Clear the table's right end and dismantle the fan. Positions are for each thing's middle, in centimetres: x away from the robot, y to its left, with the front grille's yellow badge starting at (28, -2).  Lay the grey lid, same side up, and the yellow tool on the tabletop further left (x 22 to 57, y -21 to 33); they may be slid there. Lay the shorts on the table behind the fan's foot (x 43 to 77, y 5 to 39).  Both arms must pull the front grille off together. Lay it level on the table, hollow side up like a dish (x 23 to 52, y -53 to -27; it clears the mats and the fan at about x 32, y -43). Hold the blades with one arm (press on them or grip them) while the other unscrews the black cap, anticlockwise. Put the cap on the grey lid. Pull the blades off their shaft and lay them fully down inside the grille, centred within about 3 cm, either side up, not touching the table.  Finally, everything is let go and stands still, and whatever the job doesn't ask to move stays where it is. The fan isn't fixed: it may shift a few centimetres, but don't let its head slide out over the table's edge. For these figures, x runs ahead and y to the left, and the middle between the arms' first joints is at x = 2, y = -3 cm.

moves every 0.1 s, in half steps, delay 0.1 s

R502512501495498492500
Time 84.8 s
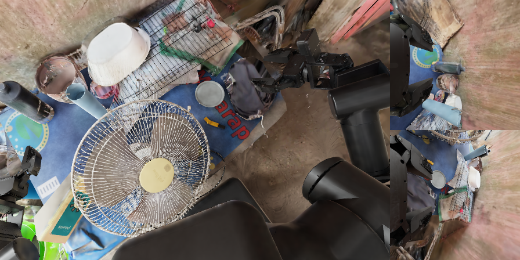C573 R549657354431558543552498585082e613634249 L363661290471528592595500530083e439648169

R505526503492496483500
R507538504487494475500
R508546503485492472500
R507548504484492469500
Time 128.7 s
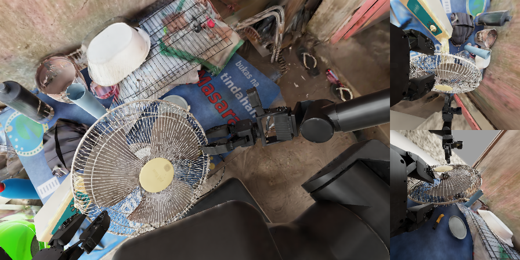C573 R504666292406530487513572568063e620581293 L438648244528562573589454505061e432608121

R501498498 L499494494
L500500500
R500500500 L500500500
hold
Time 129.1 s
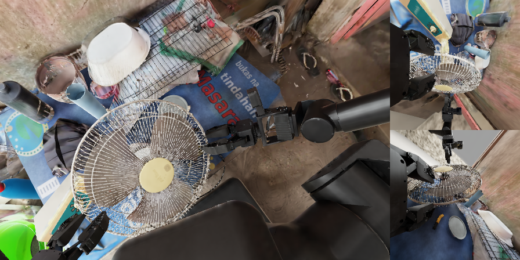C573 R504666292406530487513572568063e620581293 L438648244527562573589455505060e432608121

hold
hold
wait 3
R503500502500500500493 L498500499500500500493
R507502504500500500493 L495498497500500500493
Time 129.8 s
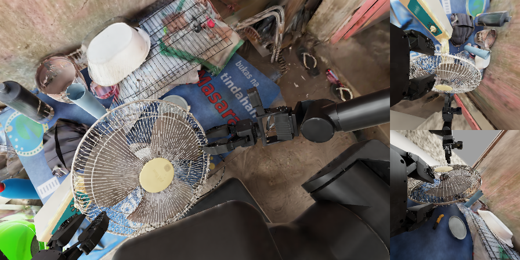C573 R504666292406530486513572568062e620581293 L438647244528562573589454505059e432608121

R505500503500500500486 L495498497500500500486
R502500501500500500486 L498500499500500500486
R501498498500500500486 L502500501500500500486
R499498497500500500486 L506498501501500498489
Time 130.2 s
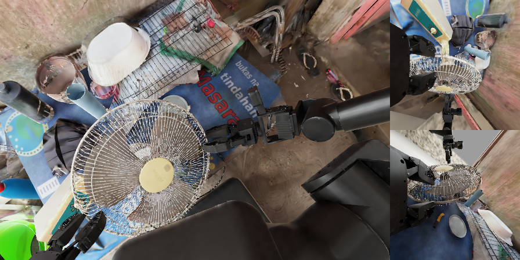C573 R505666293406530487513572568054e620580293 L436648243527563573589455506047e432608121

R499498497500500500493 L508498503501500498491
R499498497500500500493 L508498503501500498493
R499498497500500500493 L509498501501502498493
L509498501
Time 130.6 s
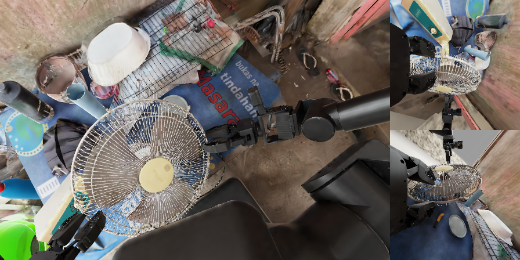C573 R505666293406531487514572568054e620580293 L436648243526563573589455506045e432608121

L509498501
L509498501
L509498501
R500496496 L510494499502500501490
R501494494 L511492497
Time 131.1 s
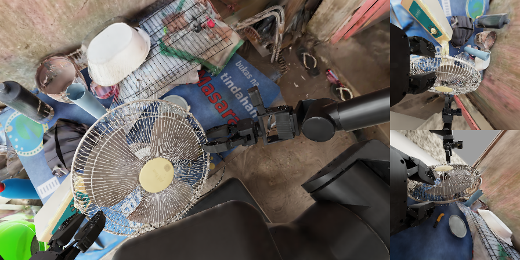C573 R505666293406531487514572568054e620580294 L436647243526563573589456506045e433608121

R504490493 L515488498
R505488491499498502490 L518486497502504497487
R507482488497494508490 L526480495505510491488
R507478485495492511490 L532476494508514486489
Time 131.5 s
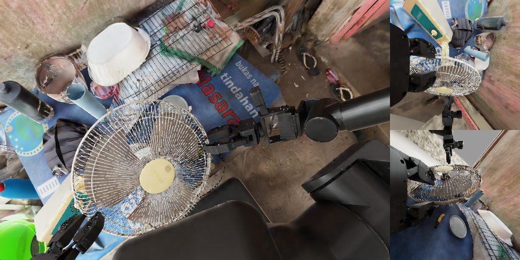C573 R507665292406530486513572568053e619578294 L436646242525563573590457506039e434608120

R506474483494486517490 L535476493509518482490
R504468482492482524486 L537476490509520477492
R502468482492484524486 L537476490511520479491
R500470486495486520486 L536478492510518480492
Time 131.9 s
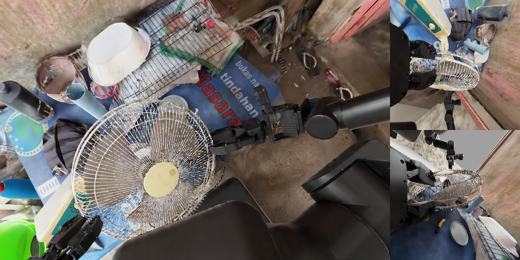C573 R510661289405518475498576565046e620580293 L438642240539555574585447494033e434609121

R495478492497492512486 L532486494506512487493
R490484496499496506486 L530492497503508492504
R490486496500498504493 L527494498501508494500
R490486496500498504493 L529494499501508494500
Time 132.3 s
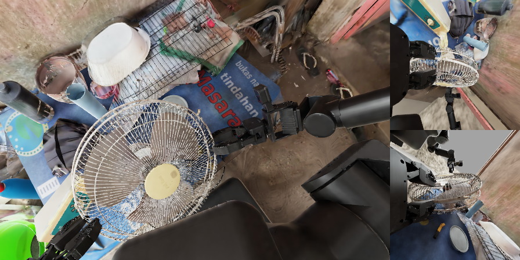C573 R511660288405515472493577563043e620581293 L438641240543552574583445491032e434610121

R490486496501498506493 L529494499501506494500
R490486496501498506490 L527494498501506494500
R490486496 L527494498501506494500
R490486496 L527494498501506494500
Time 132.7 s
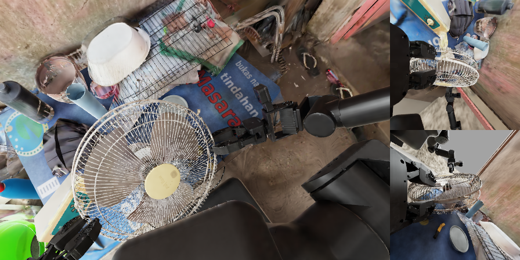C573 R511660288405515471493577563043e620582293 L438641240543552574583445490032e434610121

R494482494498496511490 L528490496504508490490
R496478491496492514490 L528488494503512488490
R497478489494488517490 L526486492506516483490
R500478488495486520490 L525486494510520480490
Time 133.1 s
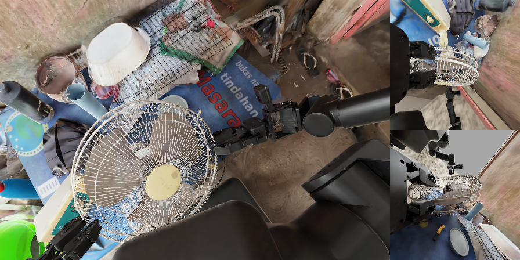C573 R512659287406508467486578560041e620584293 L439640239549548572579441485031e433610122

R501478491495484520486 L525486494511520479490
R501480491495484520486 L525484494509520477486
R501482494495486520486 L522486495508520479493
R503482492495486520486 L519486495510520480486
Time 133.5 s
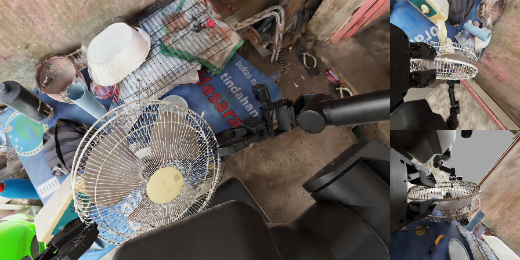C573 R513656285410495457470578554034e620592292 L440637238563536569569433472027e430610124

R503480492495486520486 L521486492510520480493
R501480494493486519486 L521486492508520479493
R502482497494488517486 L521488492507518481493
R501484498495488516486 L520490494508516484490
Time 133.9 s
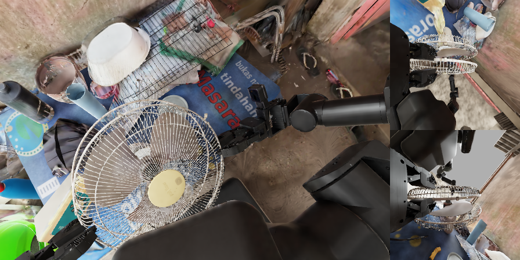C573 R515653282417481448454576546028e618599291 L442635237575523562556427460025e426609126

R498490503498494511486 L517494496505510489490
R494494506500500504487 L511498497500506496490
R495494504501502503493 L511498497
R493494503502500501493 L510496499
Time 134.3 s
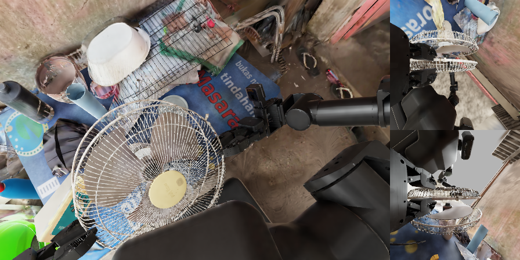C573 R516652282419478446450575543027e618602290 L443634236578519560551426457024e424608127

R493494503502500501493 L510498499
R493494503 L510498499
R494496501 L508498498
R494496501 L508498498
